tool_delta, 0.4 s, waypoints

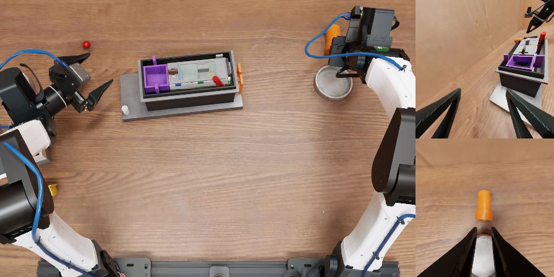R 343 814 503, 5 80 60, 100 0 -7, 25. L -244 766 413, 67 21 71, 65 29 -70, 74. Camera 895, 1 95 31, 100 -1 0

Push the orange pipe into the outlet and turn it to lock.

R498500510500500500541 L500500500500500500499
